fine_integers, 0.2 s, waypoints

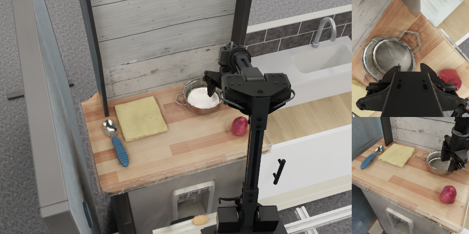R 339 -79 54, 10 7 -99, -72 -68 -12, 32. Camera -283 225 897, 56 -18 -81, -30 -96 0
33913,-7898,5424,-27891,12079,-939,3174

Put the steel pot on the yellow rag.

34231,-7736,2502,-27955,11984,-682,3102
